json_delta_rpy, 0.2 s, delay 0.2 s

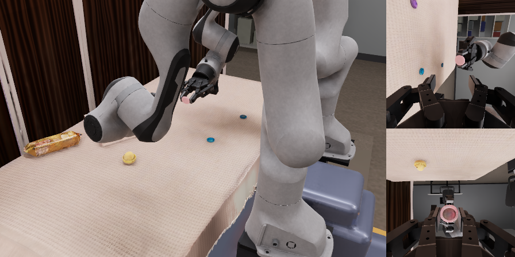R 420 -57 175, -2 96 -26, -100 -1 3, 28. L 416 91 186, -6 -96 -28, 0 -28 96, 56. Camera -123 952 715, 40 -77 -50, -89 -46 1

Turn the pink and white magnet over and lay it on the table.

{"right": {"position": {"x": -3.6, "y": 6.7, "z": 4.0}, "rotation": {"roll": 1.6, "pitch": 0.0, "yaw": 0.1}, "grip": 0.00}, "left": {"position": {"x": -5.3, "y": -10.6, "z": 3.0}, "rotation": {"roll": -1.4, "pitch": 0.1, "yaw": 0.4}}}
